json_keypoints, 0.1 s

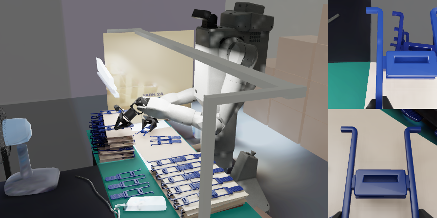R 379 -335 55, 57 57 -60, 71 -70 1, 57. L 638 -79 209, 76 -1 -65, -1 -100 -1, 5. Camera 950 1645 960, -31 -89 -34, -94 33 0
{"right": {"points": [310.3, -402.7, 126.8, 351.4, -307.8, 54.8, 405.8, -361.7, 55.6]}, "left": {"points": [546.3, -78.0, 286.2, 637.8, -91.2, 208.7, 638.1, -66.2, 208.8]}}

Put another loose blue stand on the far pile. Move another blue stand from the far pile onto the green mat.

{"right": {"points": [308.1, -402.2, 136.6, 357.9, -316.2, 64.8, 393.6, -351.5, 64.9]}, "left": {"points": [546.2, -79.6, 295.2, 637.7, -91.0, 217.7, 638.0, -71.0, 217.7]}}
